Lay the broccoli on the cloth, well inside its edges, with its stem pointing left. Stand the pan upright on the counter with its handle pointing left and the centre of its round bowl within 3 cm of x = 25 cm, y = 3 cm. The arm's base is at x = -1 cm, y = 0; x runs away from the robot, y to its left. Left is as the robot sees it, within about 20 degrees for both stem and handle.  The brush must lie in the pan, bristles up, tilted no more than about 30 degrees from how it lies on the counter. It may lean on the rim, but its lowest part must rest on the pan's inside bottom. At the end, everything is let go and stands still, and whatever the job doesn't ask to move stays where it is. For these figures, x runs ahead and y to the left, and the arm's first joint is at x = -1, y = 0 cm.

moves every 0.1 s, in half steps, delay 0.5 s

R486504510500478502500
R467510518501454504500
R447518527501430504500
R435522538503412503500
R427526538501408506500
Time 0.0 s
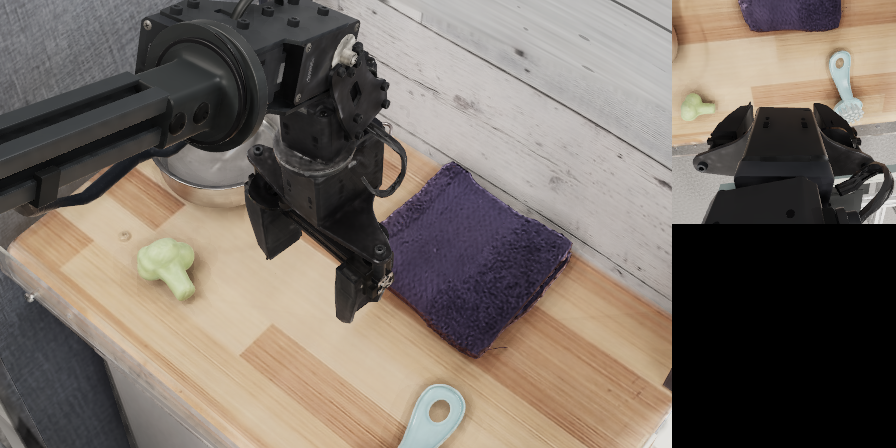C554 R496627332502600495431505573056

R425526539501408506500
R426528536501408506500
R426530536501406504500
R441544529500430502500
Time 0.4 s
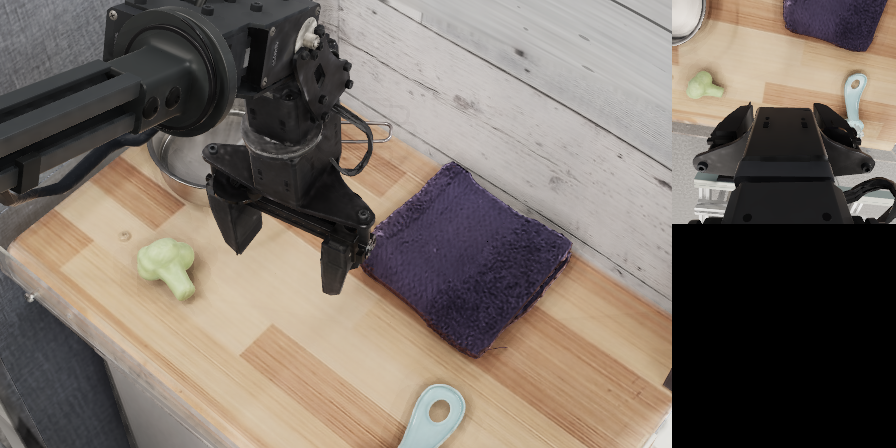C554 R491628336503600497410504542056

R456560521500454502500
R475542508499476502500
R486518495497494503500
R493504498
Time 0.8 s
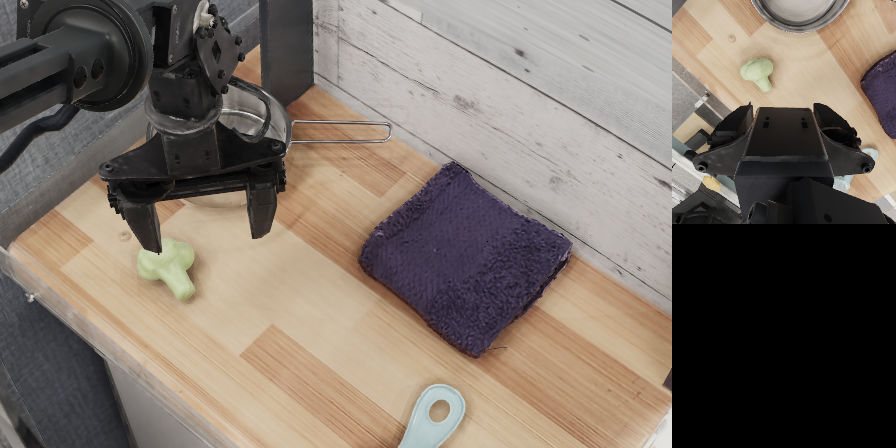C554 R478632344502600500403502476056

R495504497
R493504496
R493502498
R496502499
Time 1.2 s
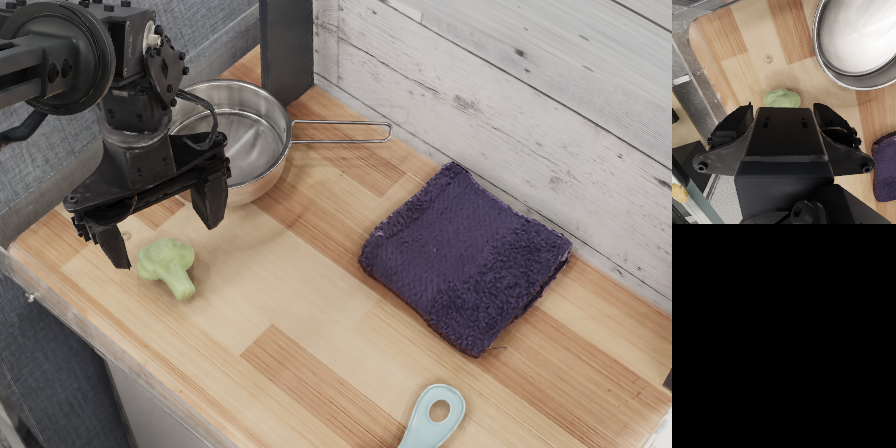C554 R472640348501600500413501450056

R498502499
hold
hold
hold
hold
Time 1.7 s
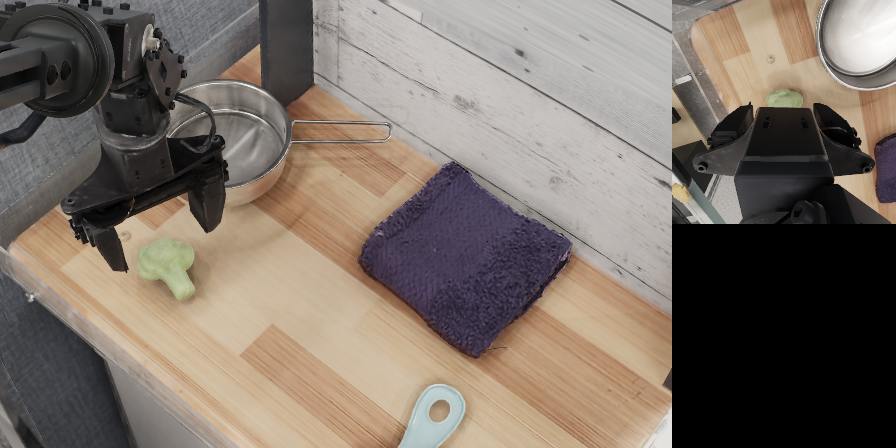C554 R471640348501600500413501450056

R500524500
R500544502
R500546498
R500534498
R500518498
R501510498
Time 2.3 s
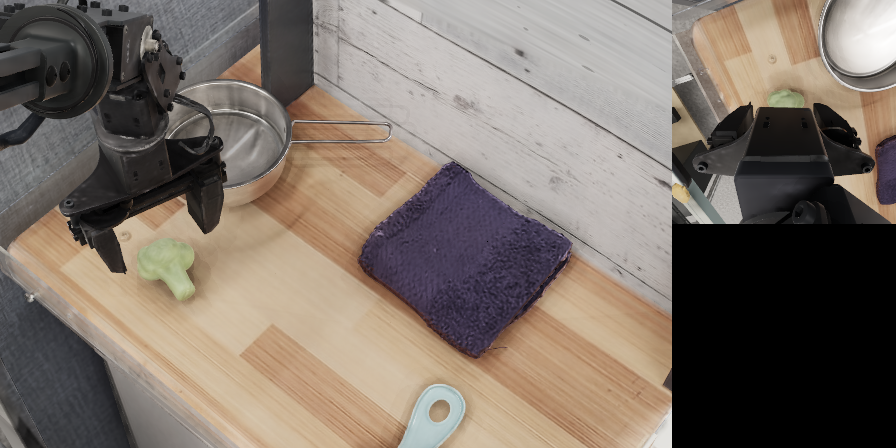C554 R471641348501600501414501450056

R500506498500498500460
R500504500500500500460
R500502500500500500460
R500502498500500500464
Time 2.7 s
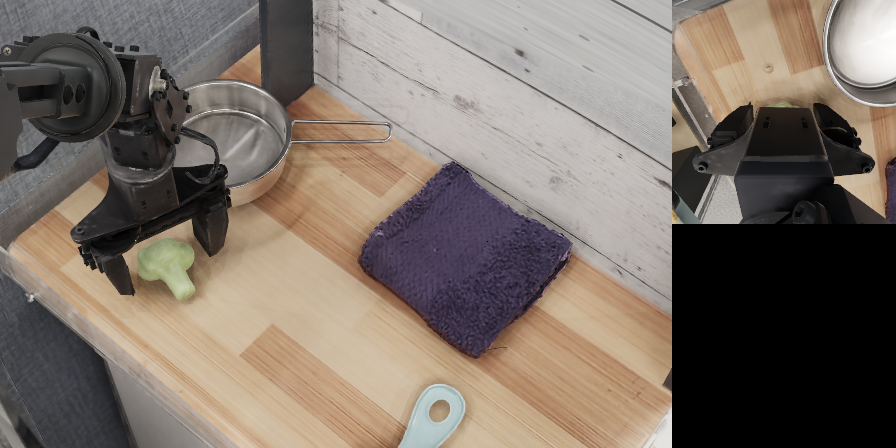C554 R471648348501600501414501450056

R500500500500500500464
R500502498498500500464
hold
hold
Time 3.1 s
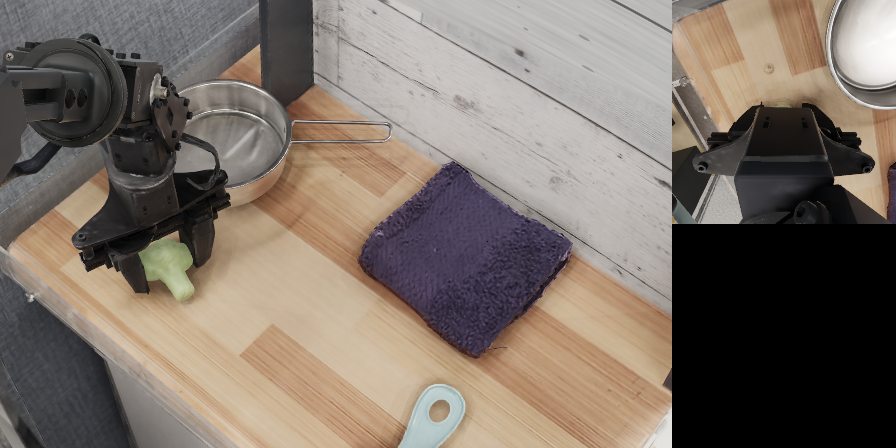C554 R471649348501600501414501449037

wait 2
R502472500
R500442500
R521426501502532500490
R541418507506564499490
R555448507506582499490
R569476506505592497490
R570492500501596498490
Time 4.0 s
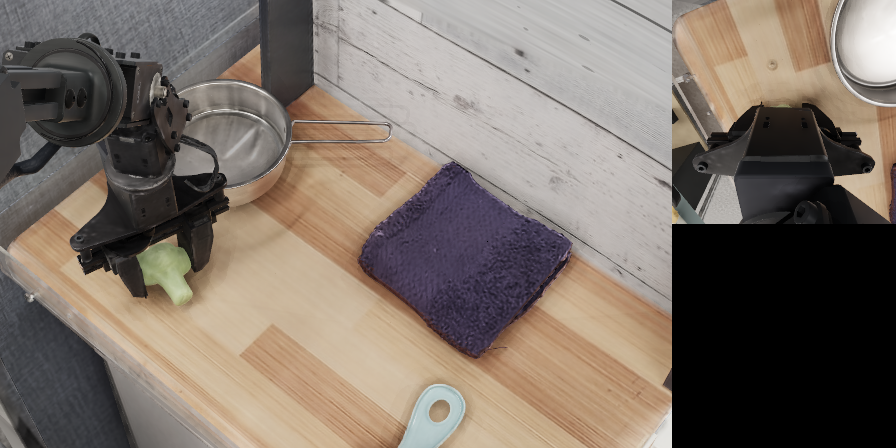C554 R471647346500600498414499449037

R571494497501596498490
R571496497500594500490
R571496497500594500490
R573496497500596498490
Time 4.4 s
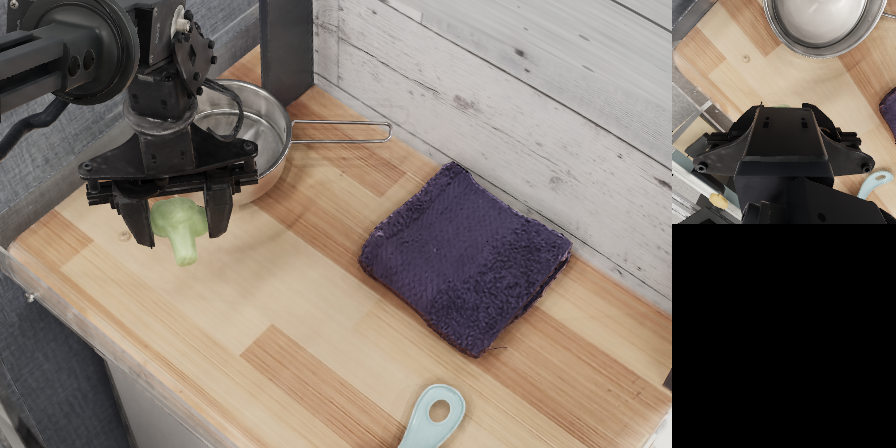C554 R476636347500600499400500492037

R571496495500596498490
R571496495500594498490
R570496493500594498490
R573496495500594498490
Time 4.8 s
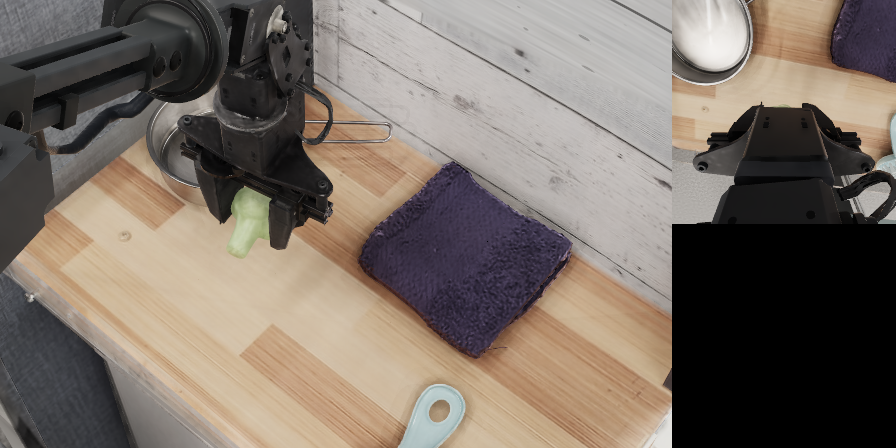C554 R488636347500600500419499558037

R572496493500594498490
R570500493500594498490
R570504493498594499490
R556530493500566498490
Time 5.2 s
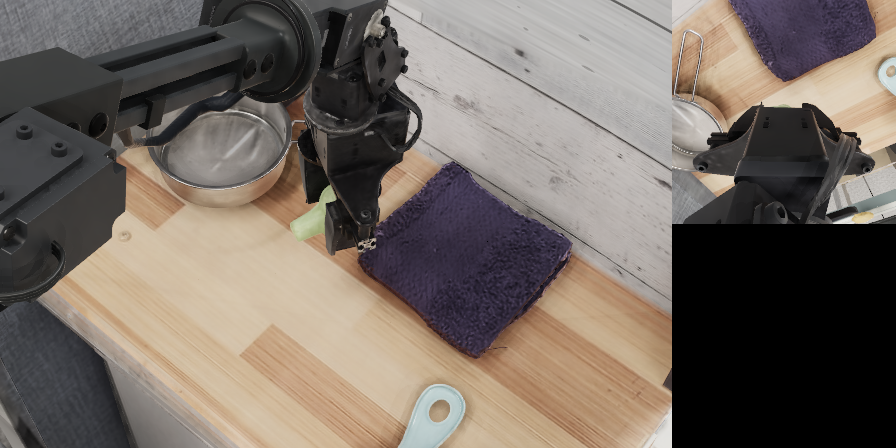C554 R500636348499600501477499597037

R541558492500540498490
R525554494500522498490
R513538493498506499490
R509514494
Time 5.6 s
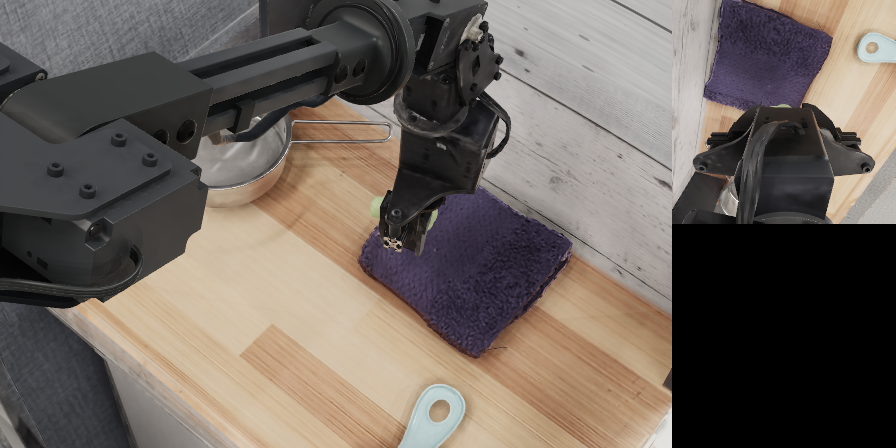C554 R512636348499600501546500589037

R511502495
R511498495
R510496498
R510496498
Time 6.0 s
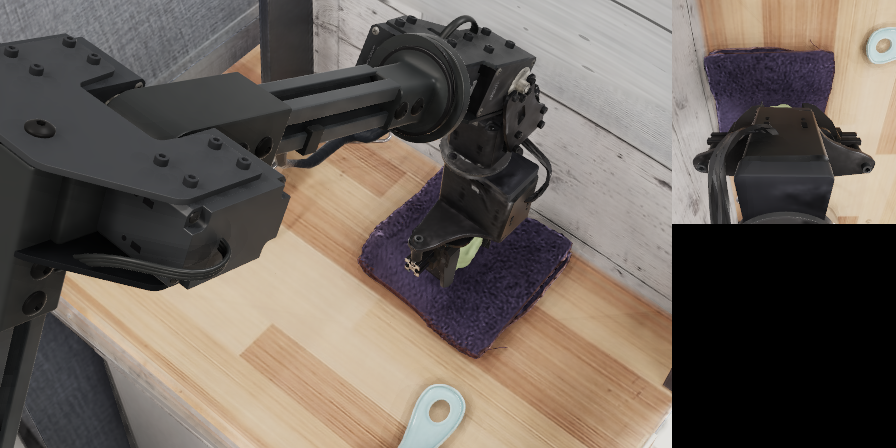C554 R518645348499600500567501575037

R511496495
R509498496
R506498499
R504498499
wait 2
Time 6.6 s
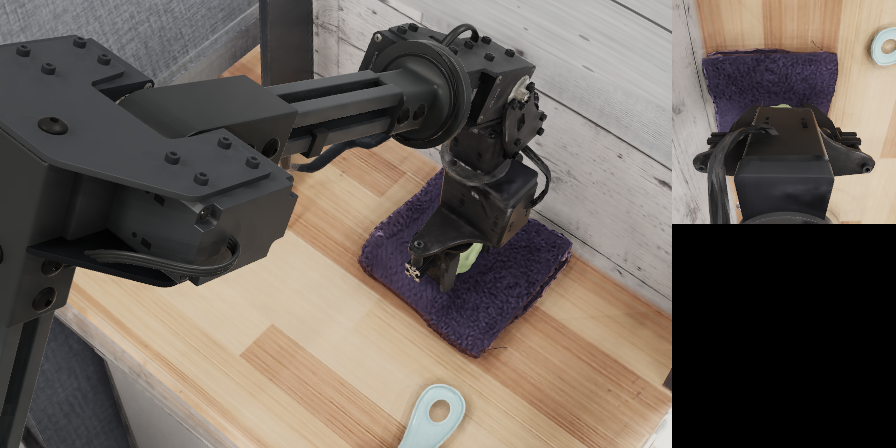C554 R518646348499600500567501574037

R500500498500500500514
R500500500500500500514
R500498502500500500511
hold
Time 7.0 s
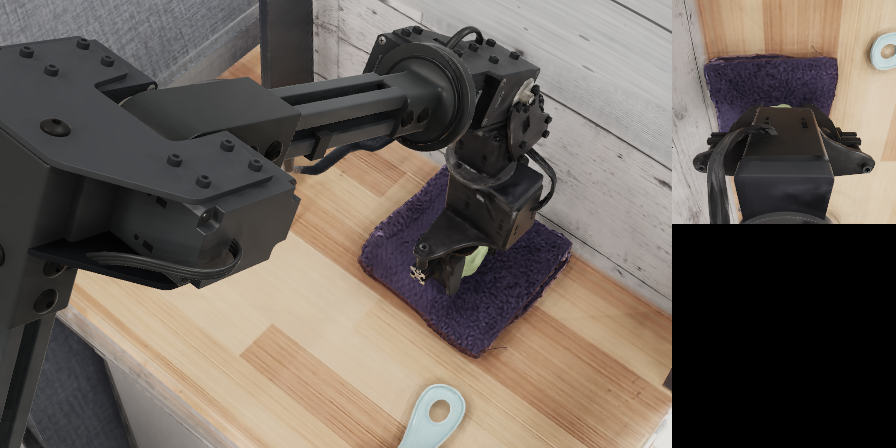C554 R519646347499600500567501574037

hold
hold
hold
R498474500
R498448499
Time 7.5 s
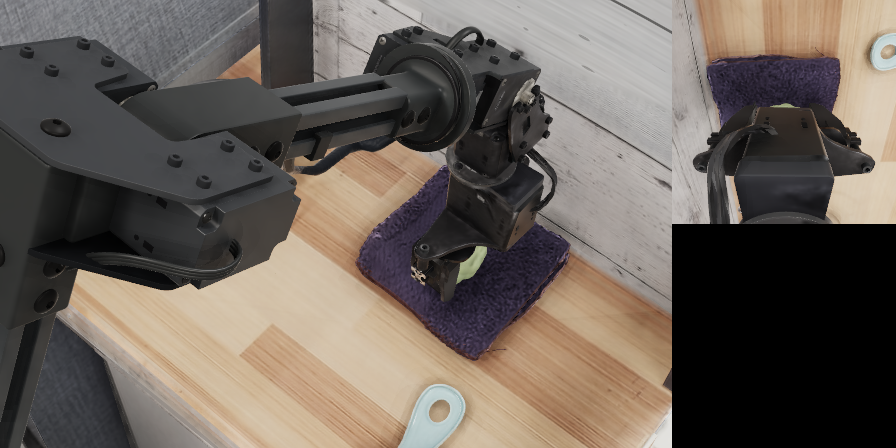C554 R519646347499600500567501574049

R476426510502488500500
R454412521503474497500
R421442529503456497487
R392476540504442499487
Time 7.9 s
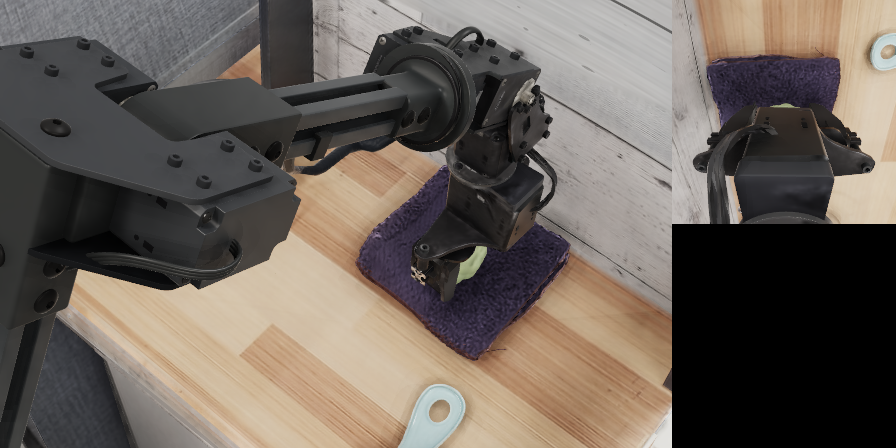C554 R519646347499600499567501574049

R378494542500438500492
R378496542502440500500
R380502541502440500500
R382512539500440500500
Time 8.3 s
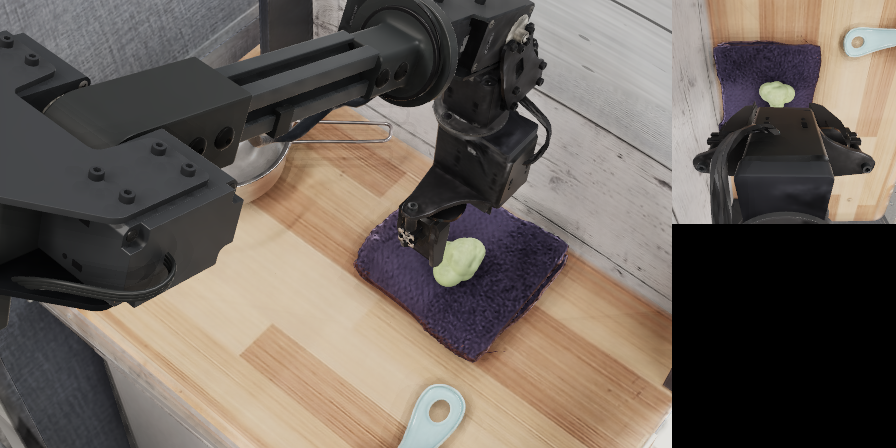C554 R514634347499600499561501579046

R417540524500458500500
R452562514500476500500
R476544502498490500500
R489518498
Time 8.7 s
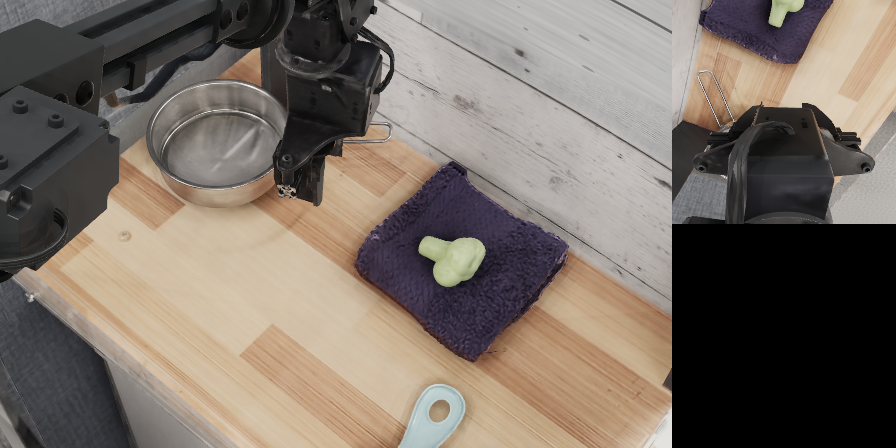C554 R492632355499600499525501597037

R494504499
R492502502
R494502501
R494500501
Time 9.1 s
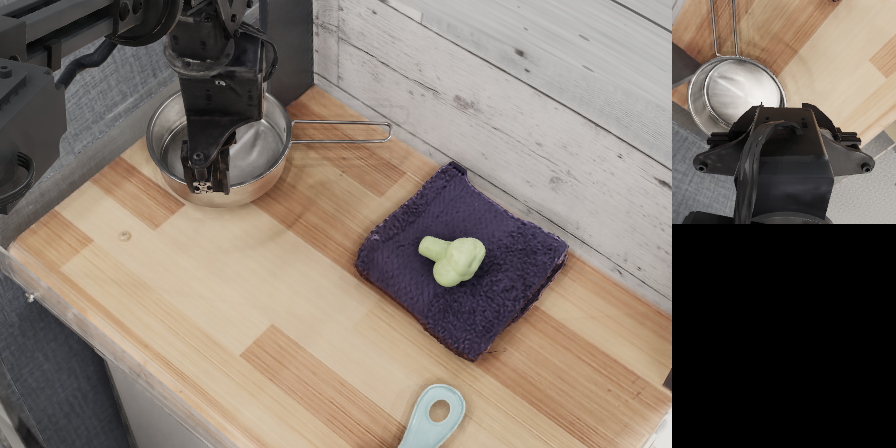C554 R479638360500600501502499600037

R496500499
R496500501
hold
hold
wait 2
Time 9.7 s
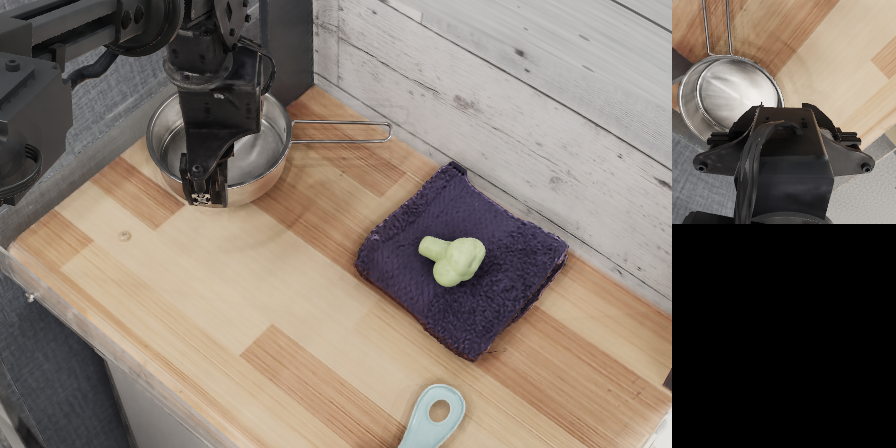C554 R478640360500600500501500600037

R500520502
R500540502
R500538498
R499530496
R500516500
R501510498
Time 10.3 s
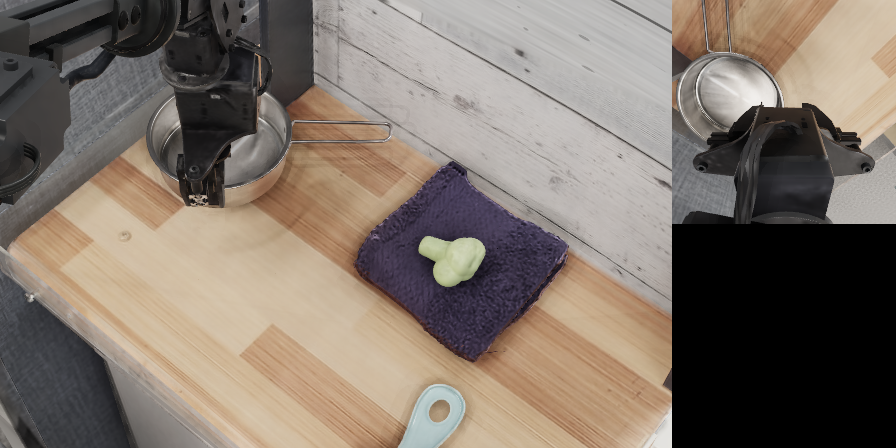C554 R478640360500600501501499600037

R500506498498498500463
R500504500498498500463
R500504500498500500478
R499504496498500500493
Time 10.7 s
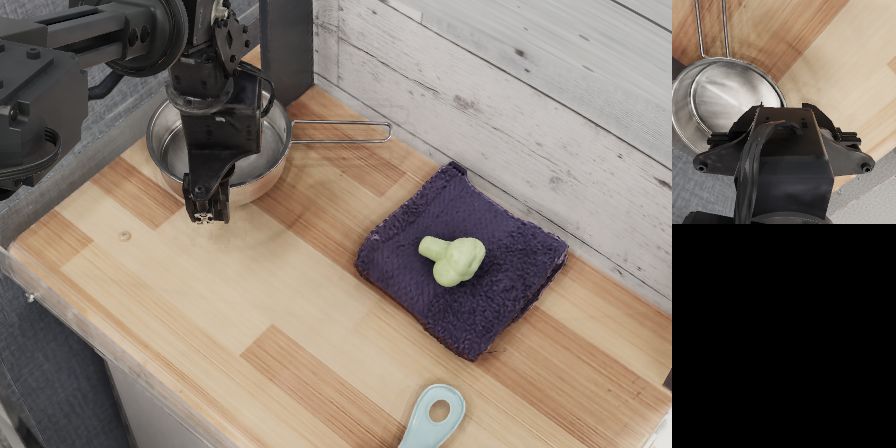C554 R478646360500600501501499600037

R500504498498500500493
R500502498498500500493
R500504498
hold
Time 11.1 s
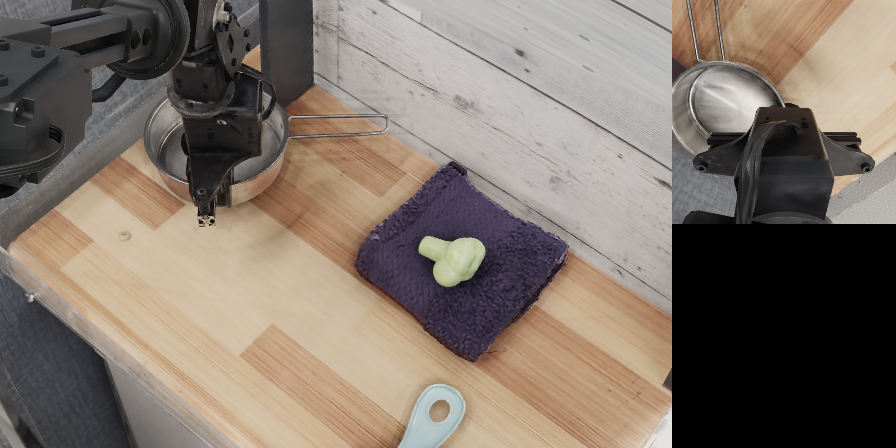C554 R478646361500600501500499600007

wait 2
R501470498
R501438498
R513416476500472502494
R527410458504444501494
R537436448507428502494
R548472435505420503494
R543490448503420503494
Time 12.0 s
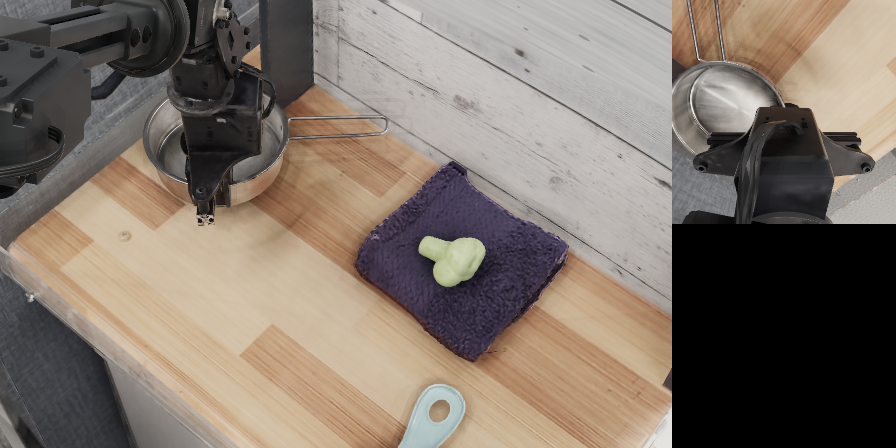C554 R478646360500600500500500600007

R541488467503420503494
R539488484505418503494
R536490487505418503494
R535490492505418505494
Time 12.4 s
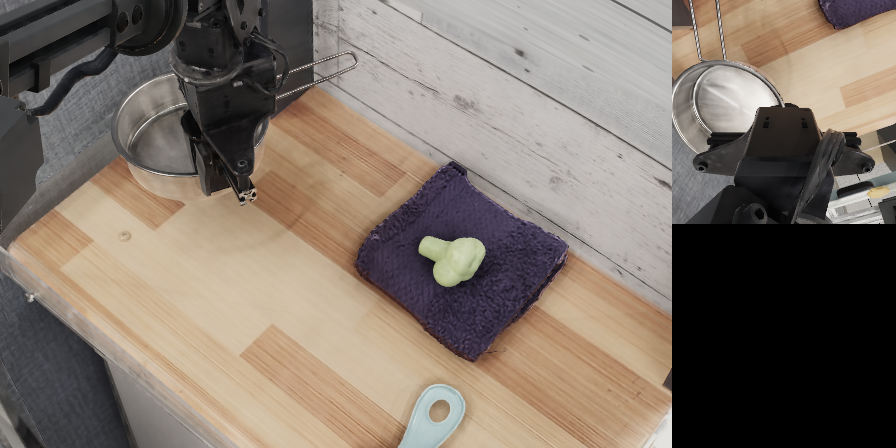C554 R482633351499600497450502586006

R535492492503418505494
R533490492504418507494
R533490492504418507494
R533500492506420507494
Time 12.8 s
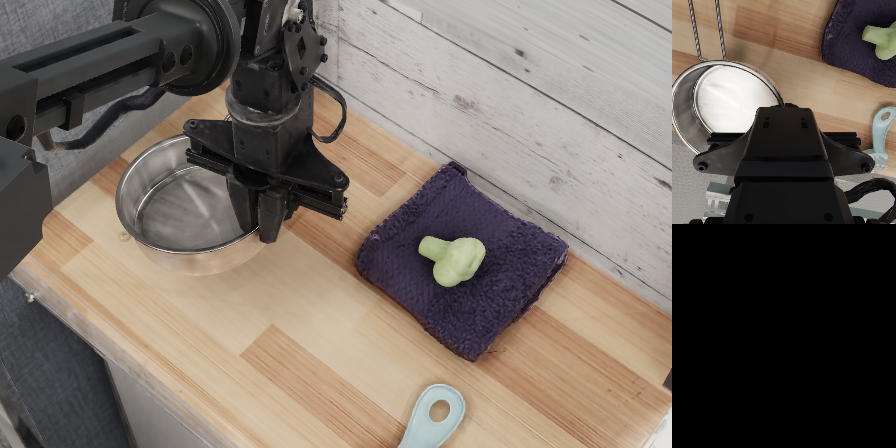C554 R489633344499600496406500535006

R535510492506418507494
R525542494505450505494
R516572498505482503494
R506560499503494503494
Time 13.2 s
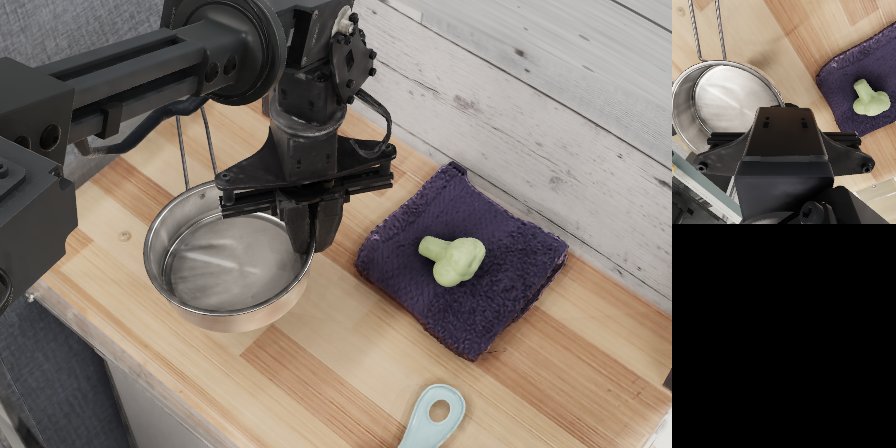C554 R495633342498600495406496466006

R501542494
R502516500
R504498499504506501494
R504498499504506499494
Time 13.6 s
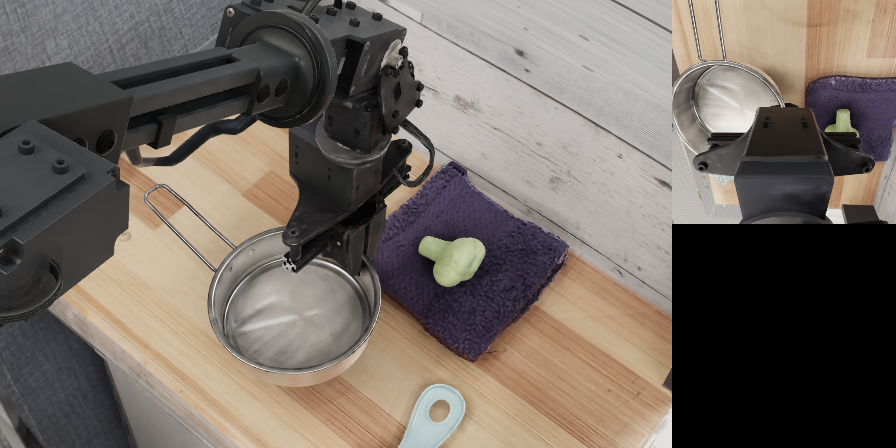C554 R501639341498600495434495425006

R504496501504504499494
R504496501
R504496501504504499494
hold
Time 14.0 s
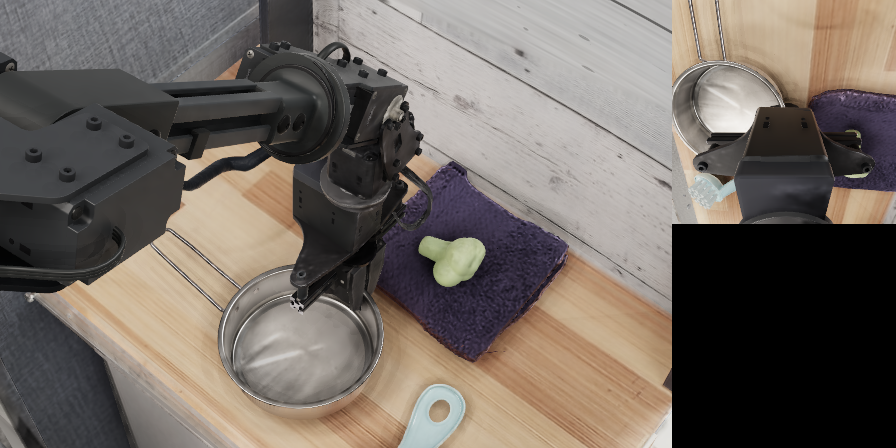C554 R501647341496600494437493423006

hold
hold
R500500500500502500518
R500500500500502500518
R500498500500500502513
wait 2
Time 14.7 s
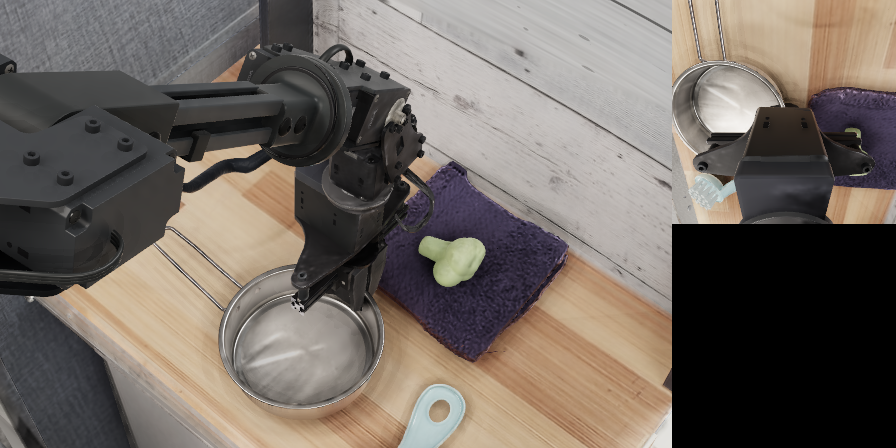C554 R501646341496600495436494424006

hold
hold
R500474500
R502448500500502500500
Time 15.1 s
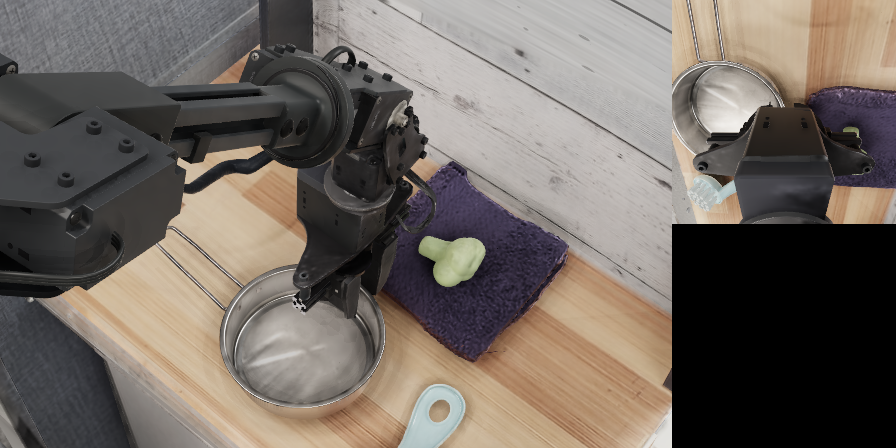C554 R501647341496600496435495424022

R510438483497536497500
R522438470495566495500
R530462456493578496515
R531484449492584494515
R530494445490586492508
R527498442488584493500
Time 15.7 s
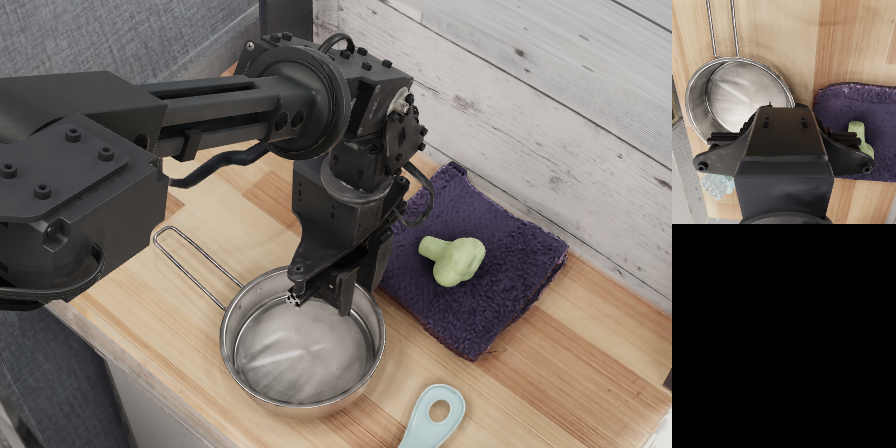C554 R500642339494600494431491428022

R527502440486584493500
R527504440486586493500
R517528451488560495500
R510550463493536498500
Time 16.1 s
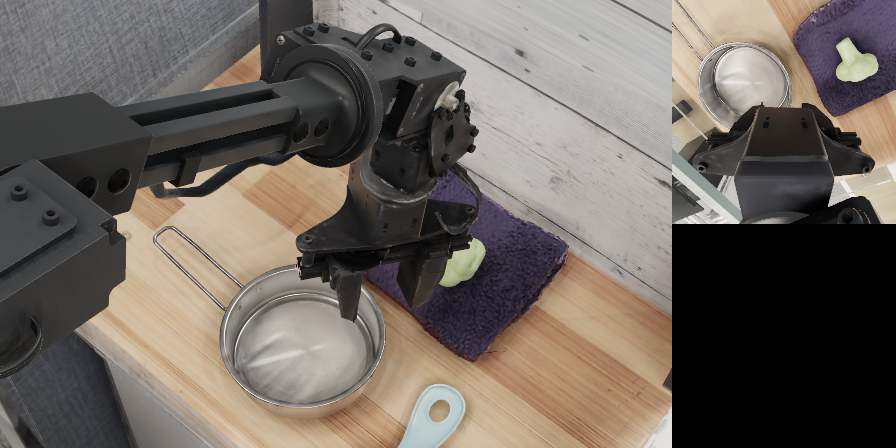C554 R505635332494600494402492481036

R506536482496516499500
R502514489
hold
R503502497
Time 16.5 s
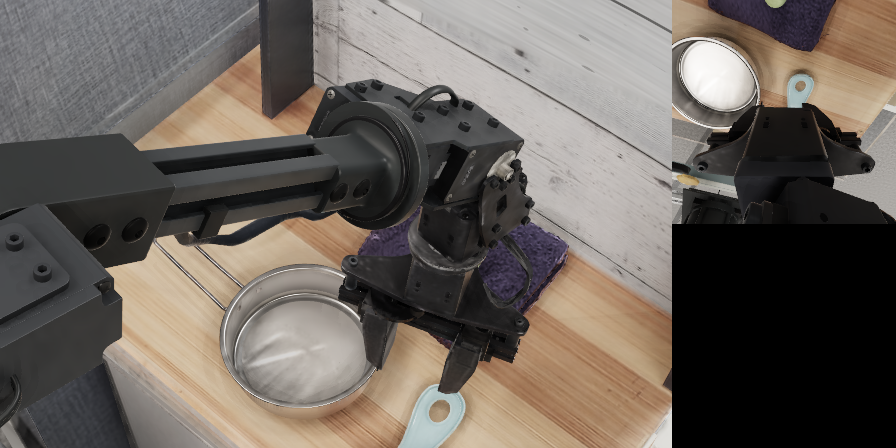C554 R510636322492599490409497542036

R503502497
R503502497
hold
hold
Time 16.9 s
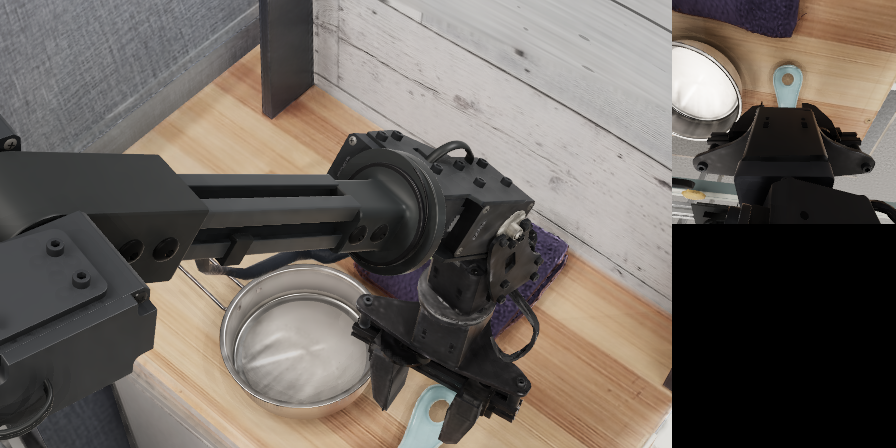C554 R511641318491599489415498552036

hold
R499522496
R498542492500502498500
R494542491
R494532493
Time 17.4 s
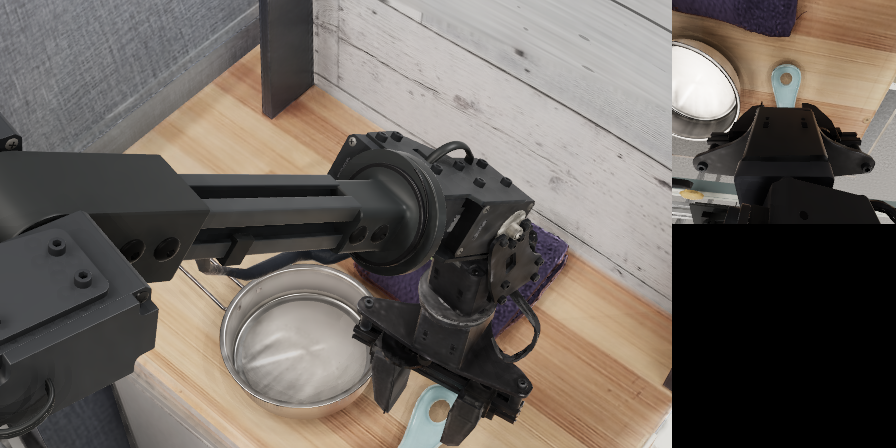C554 R511641318492599488415499552036

R497518497
R499510496
R500504498500500500463
R500502498500500500463
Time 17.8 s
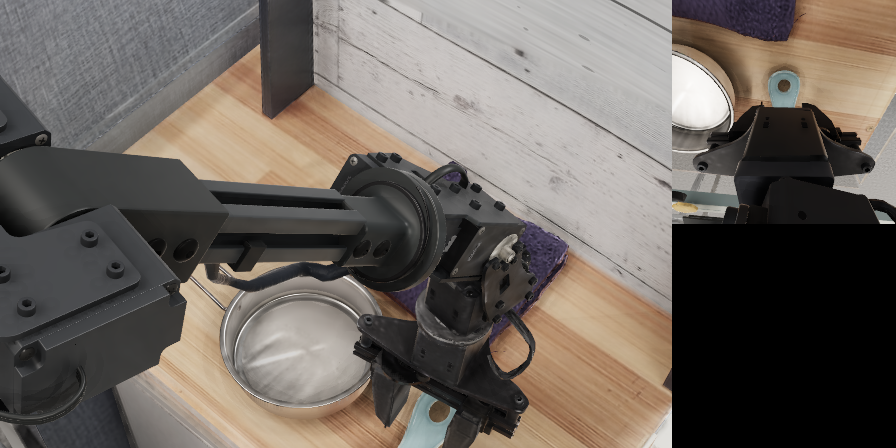C554 R511646318493599488415500552036

R498500499500500502476
R500502498500502502476
R500502498500502500476
hold
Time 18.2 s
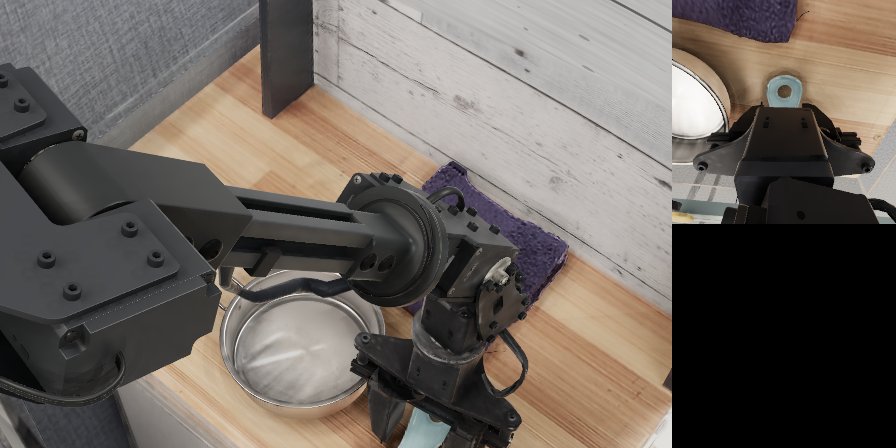C554 R511650317493599488415500552031

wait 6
R500468502
R501436504
R484410528510498491490
R470398555524498482490
R440434582539496472490
R415476601547494464490
R425528580533490476490
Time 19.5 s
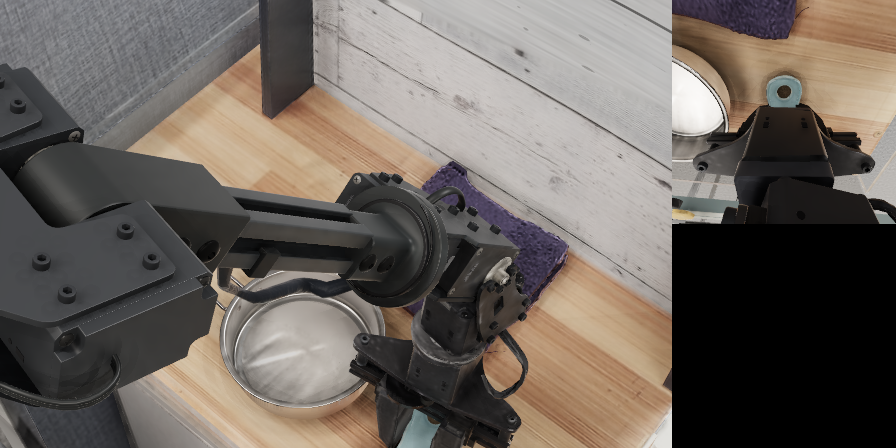C554 R510648316491599487415500553025

R450558557520488487490
R476556530507492494490
R486544512498492499490
R495518505
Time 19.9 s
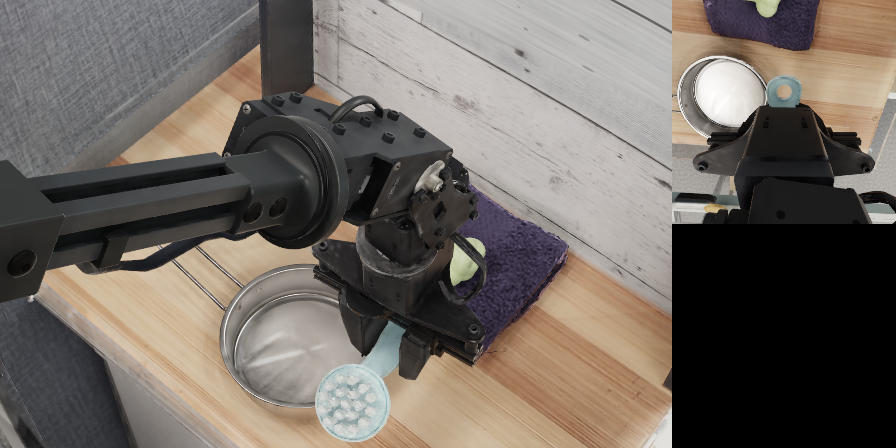C554 R504634327508600506418503557025

R495504505
R493502506
R495500505
R495500505
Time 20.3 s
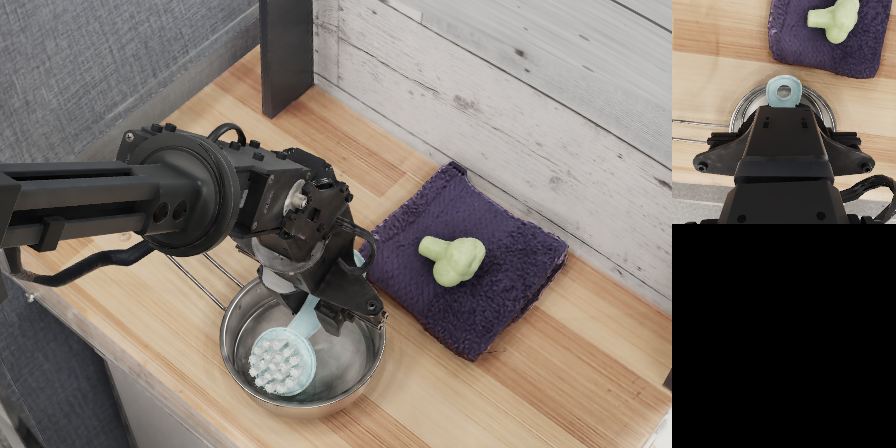C554 R496643336516597520417502556025

R495500505
R495500503
R497500503
hold
hold
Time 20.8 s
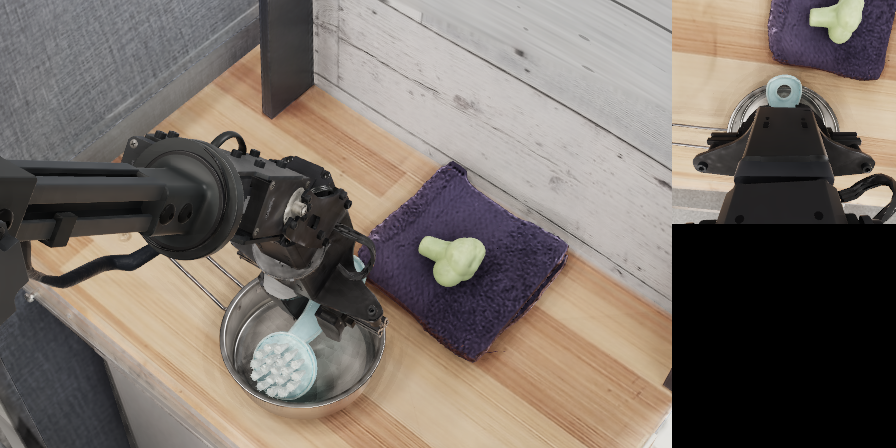C554 R496644337517596520417503556025

hold
R499500502500500500514
R500500500500500500508
R500500500500500500505
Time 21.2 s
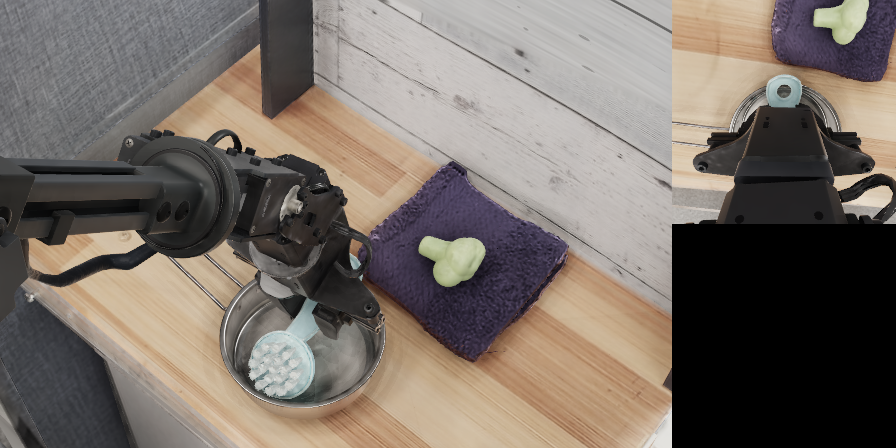C554 R496644337517596520416503555025

R502496501
R502496500
hold
R499466496497500503500
R496434493495500505500
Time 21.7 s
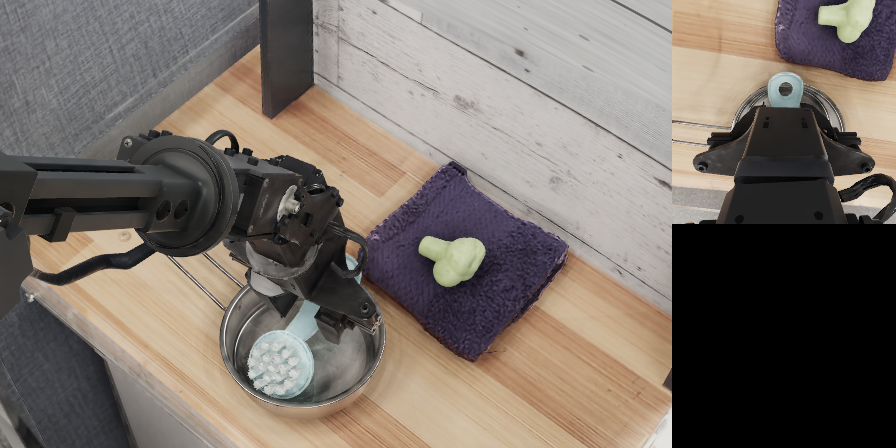C554 R495645337516597520416503554033

R495408495490500511500
R495400495483502516500
R500438502492502510500
R501478506
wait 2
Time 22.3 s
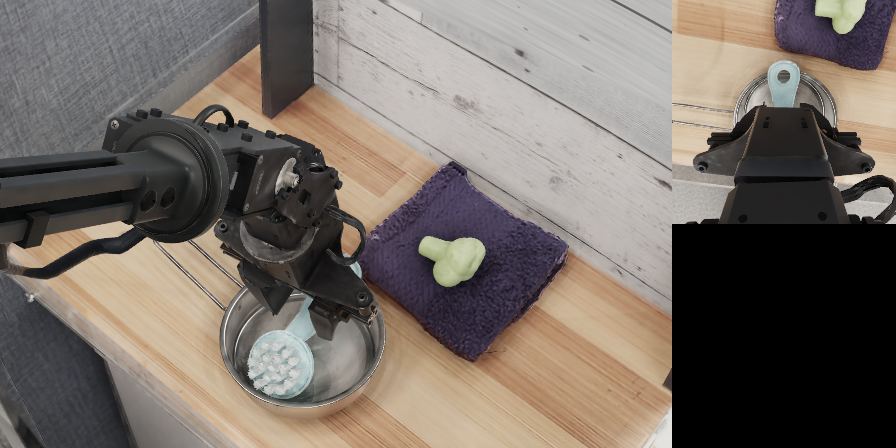C554 R494638334512598513415504553032

hold
hold
hold
hold
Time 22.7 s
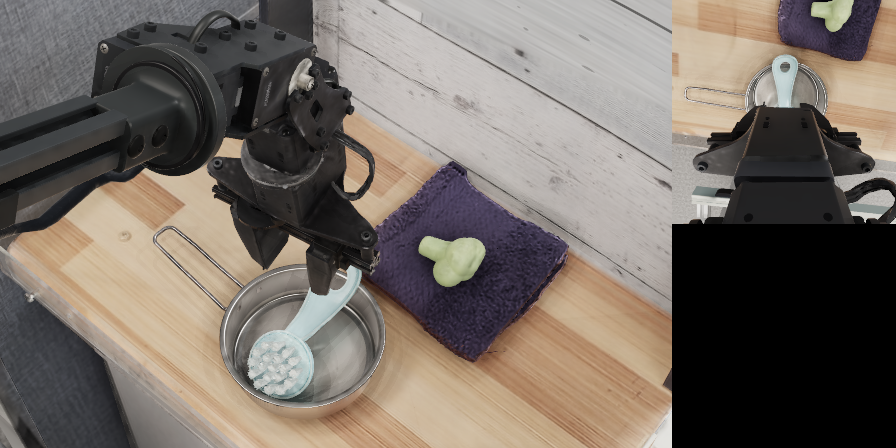C554 R494628335507600507415503552032

hold
hold
hold
hold
hold
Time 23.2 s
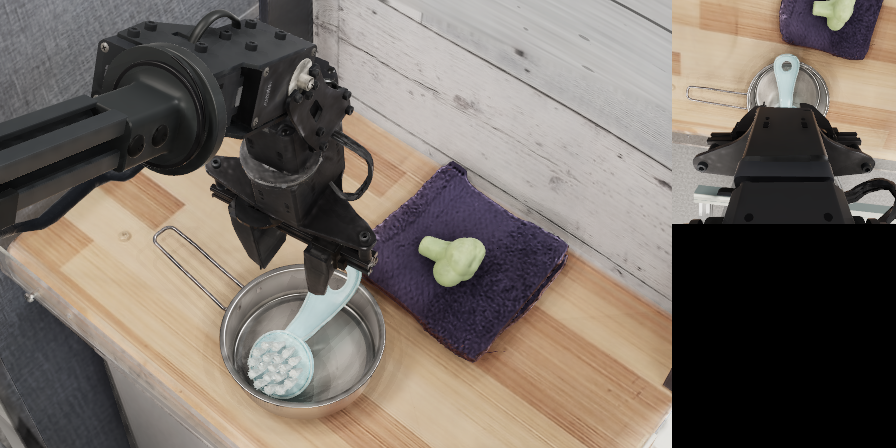C554 R493628335506600507415502553032

hold
hold
hold
hold
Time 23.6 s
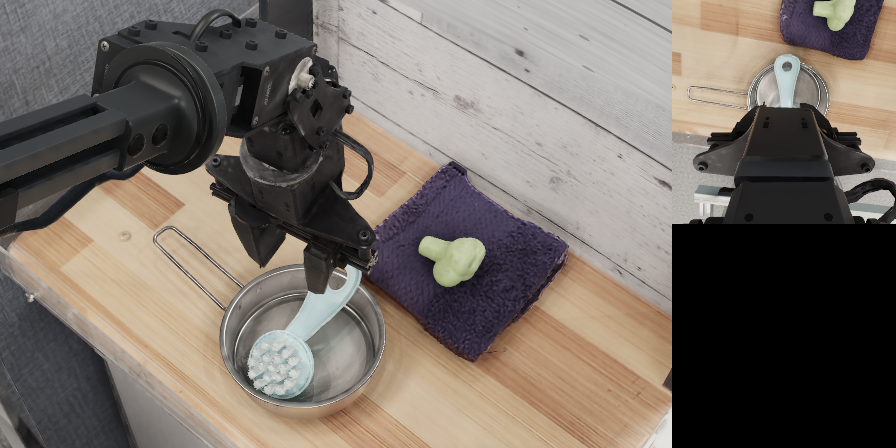C554 R493628335506600507415502553032

hold
hold
hold
hold
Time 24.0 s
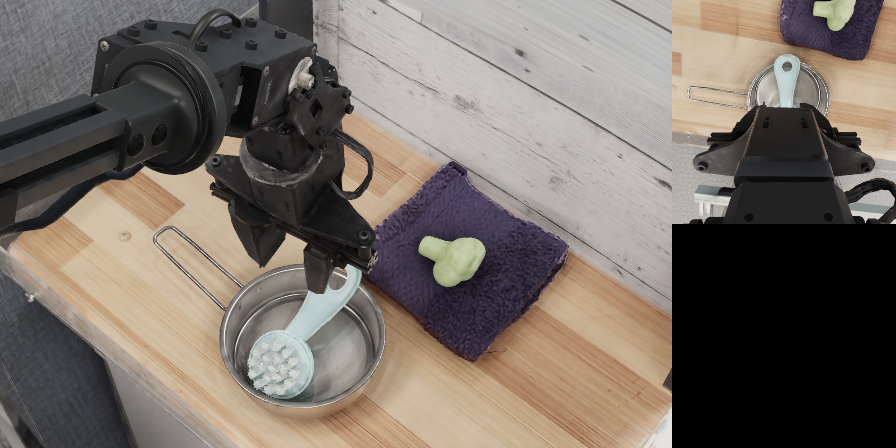C554 R493628335506600507415502553032

done
